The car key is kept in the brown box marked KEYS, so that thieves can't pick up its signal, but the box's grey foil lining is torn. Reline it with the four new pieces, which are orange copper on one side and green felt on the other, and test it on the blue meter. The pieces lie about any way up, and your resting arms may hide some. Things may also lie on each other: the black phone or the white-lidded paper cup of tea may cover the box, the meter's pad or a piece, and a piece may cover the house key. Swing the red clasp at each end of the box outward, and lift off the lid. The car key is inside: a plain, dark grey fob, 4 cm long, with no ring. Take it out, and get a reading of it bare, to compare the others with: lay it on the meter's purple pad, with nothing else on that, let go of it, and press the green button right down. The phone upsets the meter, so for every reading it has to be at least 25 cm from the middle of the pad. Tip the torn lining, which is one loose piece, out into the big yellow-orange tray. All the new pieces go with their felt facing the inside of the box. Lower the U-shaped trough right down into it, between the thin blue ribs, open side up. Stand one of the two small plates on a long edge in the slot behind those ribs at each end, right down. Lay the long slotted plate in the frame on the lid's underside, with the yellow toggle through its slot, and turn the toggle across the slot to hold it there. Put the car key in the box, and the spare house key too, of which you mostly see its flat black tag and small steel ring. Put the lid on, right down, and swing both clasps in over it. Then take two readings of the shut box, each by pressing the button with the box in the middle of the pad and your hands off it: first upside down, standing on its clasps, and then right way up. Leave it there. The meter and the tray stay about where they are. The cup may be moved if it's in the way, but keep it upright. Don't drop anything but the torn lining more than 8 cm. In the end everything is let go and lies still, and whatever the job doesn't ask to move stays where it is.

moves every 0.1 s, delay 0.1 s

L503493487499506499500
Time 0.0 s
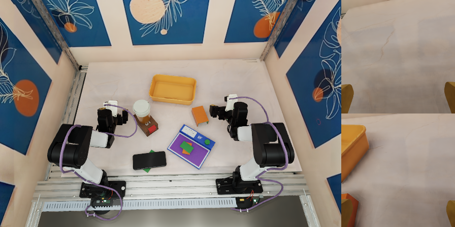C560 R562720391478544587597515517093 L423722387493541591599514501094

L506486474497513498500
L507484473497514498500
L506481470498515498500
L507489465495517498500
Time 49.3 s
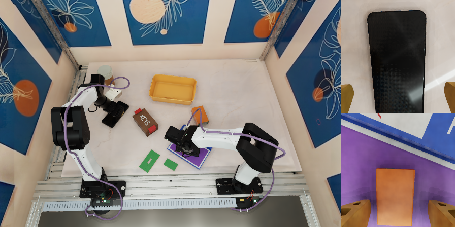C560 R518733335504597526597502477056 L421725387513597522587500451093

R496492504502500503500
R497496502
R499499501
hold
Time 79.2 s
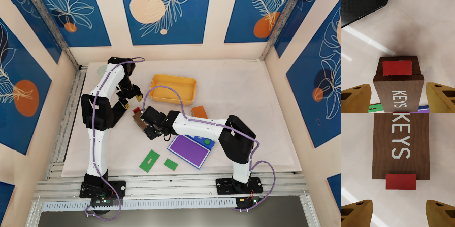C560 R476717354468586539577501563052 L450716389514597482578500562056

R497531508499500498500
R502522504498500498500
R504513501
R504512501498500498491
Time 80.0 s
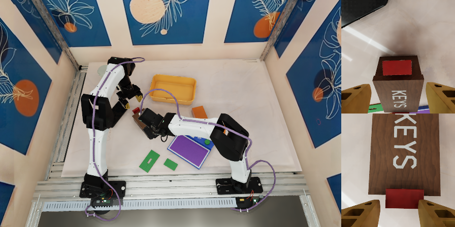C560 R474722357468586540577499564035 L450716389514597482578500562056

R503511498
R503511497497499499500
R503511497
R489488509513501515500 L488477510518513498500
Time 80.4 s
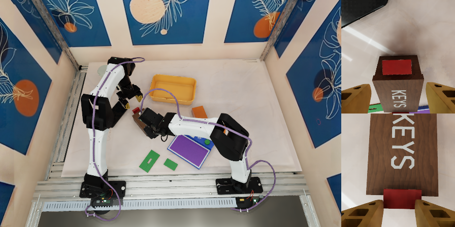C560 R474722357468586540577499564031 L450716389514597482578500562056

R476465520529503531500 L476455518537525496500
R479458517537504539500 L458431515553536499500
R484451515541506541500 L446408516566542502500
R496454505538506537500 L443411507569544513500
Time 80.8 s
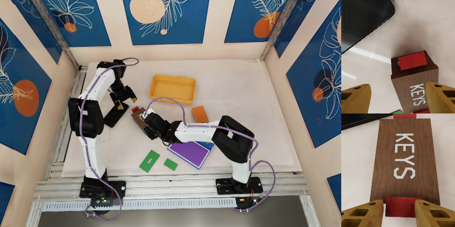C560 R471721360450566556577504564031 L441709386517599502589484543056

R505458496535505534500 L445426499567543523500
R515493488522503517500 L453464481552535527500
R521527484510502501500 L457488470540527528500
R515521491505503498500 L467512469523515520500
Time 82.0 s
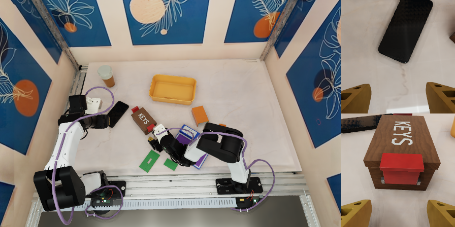C560 R477731354441541570576499565055 L414706362505586551600499492056

R500490501 L500488509506501501500
R500493500 L501493506504501500500
R500497500 L501494504
L501495503
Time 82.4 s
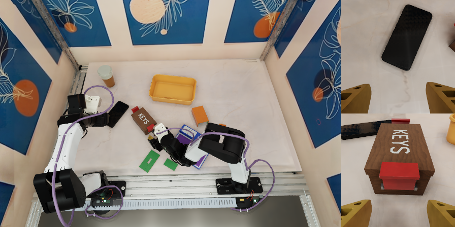C560 R477728354441538571577499564055 L414703364504583556600500492056

R500501499 L502497501
L502497501
L501497501
R511493492496500493500 L500498501
R523486485493500486500 L500498501
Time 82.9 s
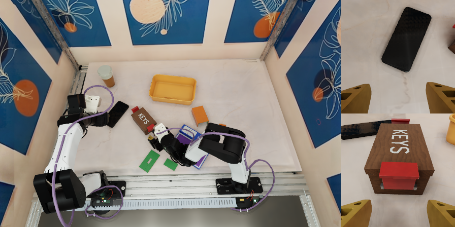C560 R477728354441539571577499564055 L414703364505582557600500491056

R524479483488499481500
R521483485484498476500
R517496490479498471505
R513501491476497469505
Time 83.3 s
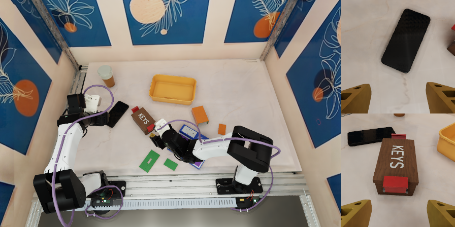C560 R480711351445549568575494565057 L414703364505582557600500491056

R515494492473497470515
R517484492470498471513
R514481498469501473522
R510487500467502474516
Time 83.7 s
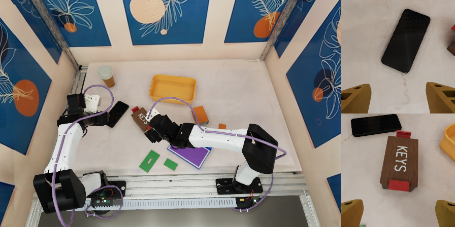C560 R478699352452567557572493569075 L414703364505582557600500491056

R500515506467503476513
R494536509468504477506
R494555510470504479500
R495561510473505480500
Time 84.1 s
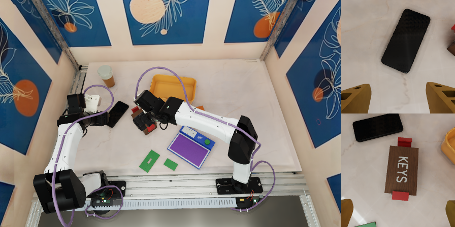C560 R470692359462582543573498568092 L414703364505582557600500491056

R498562511478505484500
R497558513483505487500
R503544506487504490500
R506529501490503493500
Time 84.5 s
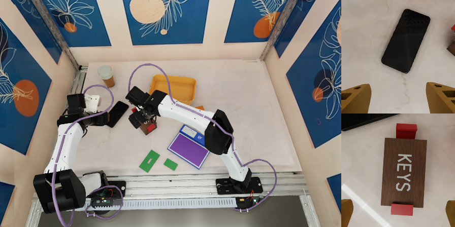C560 R465706365472590533575499566092 L414703364505582557600500491056

R509519497491503494500
R509516497492503495500
R509516497492503495500
R509517497492503495500
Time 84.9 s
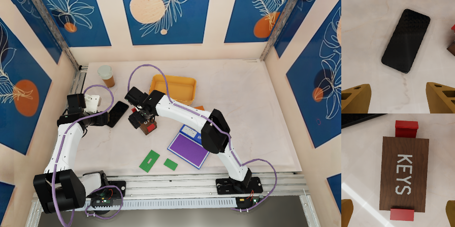C560 R465708366474591531575499566092 L414703364505582557600500491056

R508516497493502495500
R507515497494501495500
R505510497496501496500
R503503498
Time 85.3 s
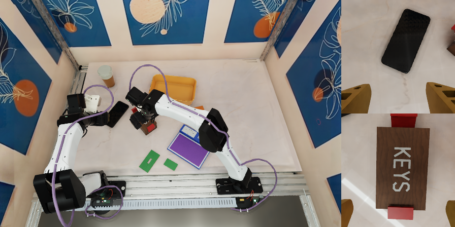C560 R467712366478594526577500564092 L414703364505582557600500491056

hold
R500498500
R499498500
R499498501
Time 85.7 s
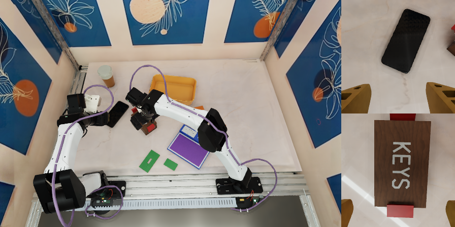C560 R467712365479595525577500564092 L414703364505582557600500491056

R499498501
R499498501
R499498500
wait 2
R495470499515501518491
R490441499529503537491
R509480484523502526482
R514513479515500514482
R503521488509500507482
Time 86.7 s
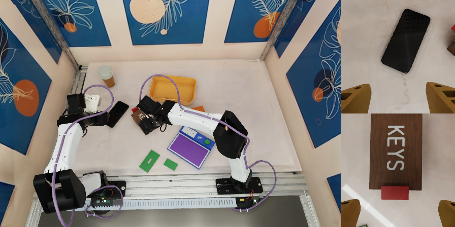C560 R475712358466587536577504564069 L414703364505582557600500491056

R500523496505501502487
R493502505506502504493
R491496506507501505500
R494498504505501503500
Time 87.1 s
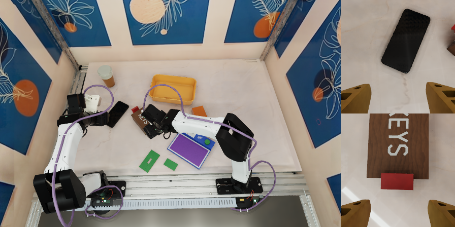C560 R476718356466587536577503564057 L414703364505582557600500491056

R496499503505501502500
R497501501504501501500
hold
hold
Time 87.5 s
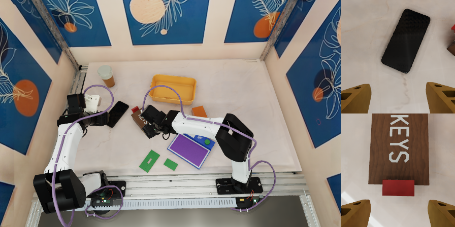C560 R475718357465585540578502563057 L414703364505582557600500491056

hold
hold
hold
hold
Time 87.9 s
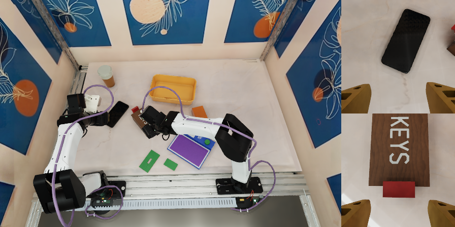C560 R475718357465584541578502563057 L414703364505582557600500491056

R499508500498499498500
R496517501497499497500
R495522503497499496500
R494524504497500495500
R493513505
R492501505
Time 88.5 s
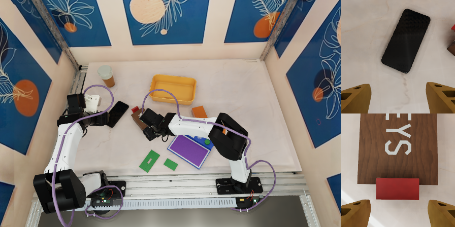C560 R475726357470588538578499563057 L414703364505582557600500491056

R492494505500500502491
R492493505500500502491
R493494505500500502482
R493494505500500502482
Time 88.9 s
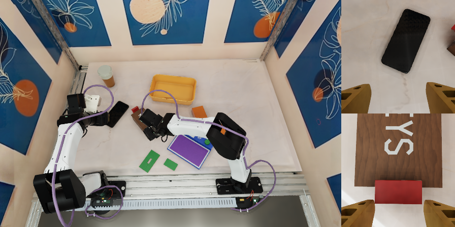C560 R474726357470587538578499563042 L414703364505582557600500491056

R496497503500500501489
R498499502500500500494
R498498501500500501494
R498498501500500501494
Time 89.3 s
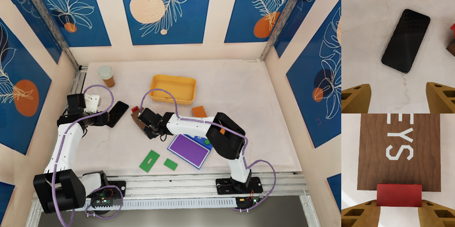C560 R473725358470587538578499563037 L414703364505582557600500491056

R493492505503499505504
R488486508507499509500
R485481510511500513500
R483477512516500517500
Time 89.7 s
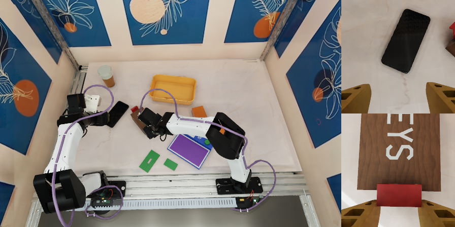C560 R473725358468586539578500563037 L414703364505582557600500491056

R488476511519501519500
R490470509522501520500
R492469507523501521500
R492466507524501522500
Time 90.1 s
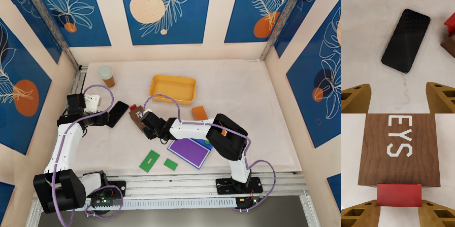C560 R471726360459577549578502562037 L414703364505582557600500491056

R494466505525501523500
R495465504525501523500
R497465502524501523500
R499464500523501522500
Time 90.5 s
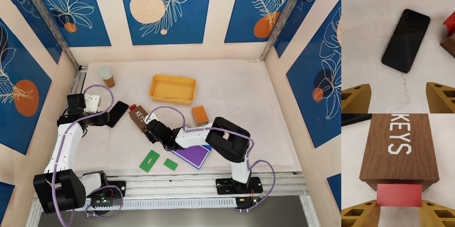C560 R471727359450562560578502563037 L414703364505582557600500491056

R500468498521501520500
R501472497520501518500
R503482496516501514500
R505496494511500509500
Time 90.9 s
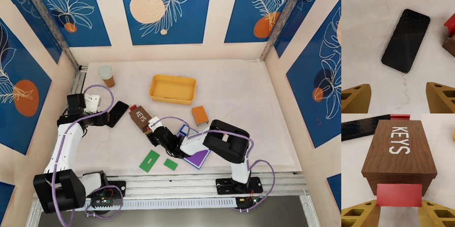C560 R473726358444547568577502563037 L414703364505582557600500491056

R507504493507500504500
R508506492505500501500
R506500494505500501500
R505498495504500502500
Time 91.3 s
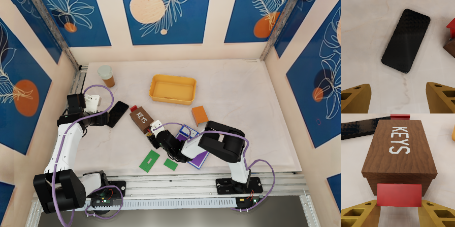C560 R474728357442543570577500564037 L414703364505582557600500491056

R505498496503500502519
R505498496503500502519
R506499496503500501512
R507501495
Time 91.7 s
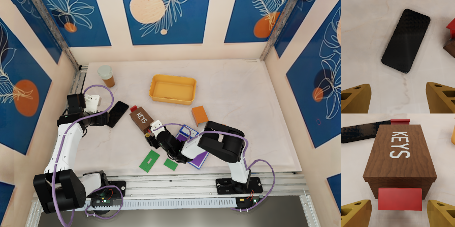C560 R474727357441540570577502564055 L414703364505582557600500491056

R506502495
R503500497
R503485497502500503500
R504472496503500506500
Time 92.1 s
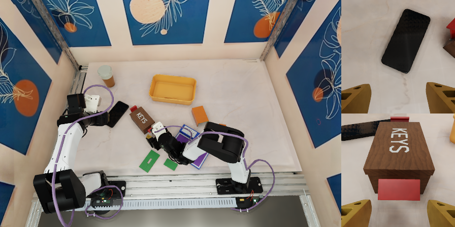C560 R475728356442540571577500564055 L414703364505582557600500491056

R505471494503499506500
R504467494503499506500
R501475497502499505500
R501484498501500503500
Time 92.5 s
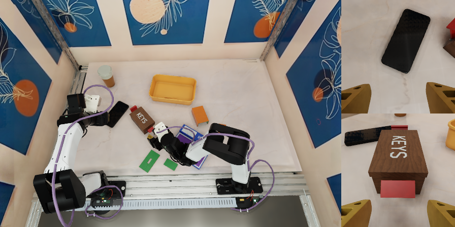C560 R477723354440537571577501564055 L414703364505582557600500491056

R500490499
R500491499
R500490499
R501490500
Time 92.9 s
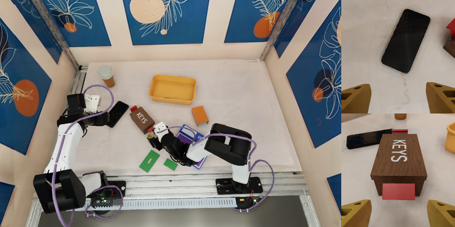C560 R477722354440536571577501564055 L414703364505582557600500491056

R501491500
R501495500
hold
R501505499
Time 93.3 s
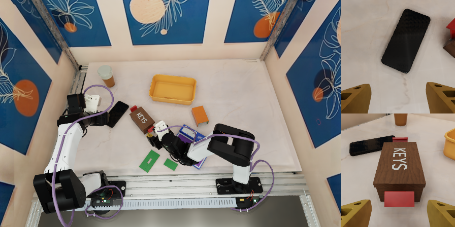C560 R476719354439534572577503564055 L414703364505582557600500491056

R501505499
R501504499
R501503499
R500502500
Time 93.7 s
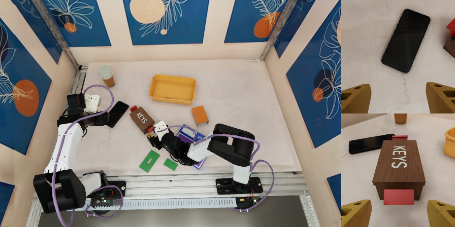C560 R477720354439535571577502564055 L414703364505582557600500491056

hold
hold
hold
R512514493485498481505
R525529485470497462505
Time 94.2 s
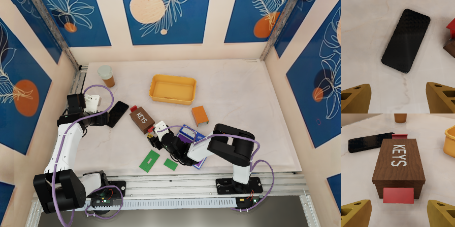C560 R477721353440538571577501564056 L414703364505582557600500491056

R518506490466498463513
R510485495467499469511
R509482501469500473518
R509485501470500475514
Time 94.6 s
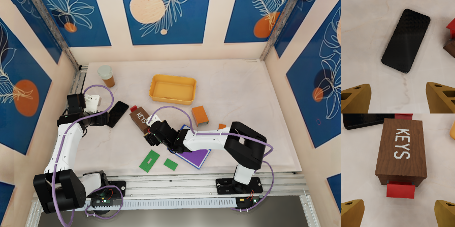C560 R476714354452566558575497566073 L414703364505582557600500491056

R508496501471500475517
R506509501470500474510
R506523501470500473505
R505527503470501474500
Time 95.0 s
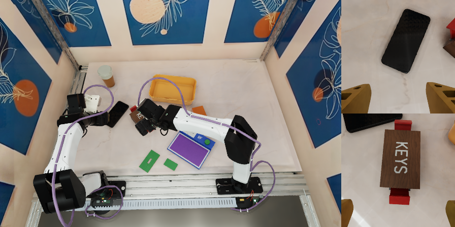C560 R471703359466585540575499567092 L414703364505582557600500491056

R490530517478502483500
R475531529486503491500
R484529521491502494500
R496524508493501495500
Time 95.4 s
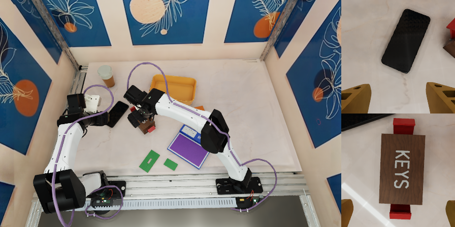C560 R461707369474591532576499565092 L414703364505582557600500491056

R507518498493501495500
R505512498494501497500
R503512499495501498500
R502511500495501498500
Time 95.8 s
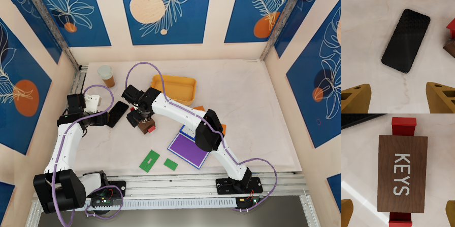C560 R463709368477593529576499565092 L414703364505582557600500491056

R502511501496501498500
R502510502497501499500
R502508501
R501505500
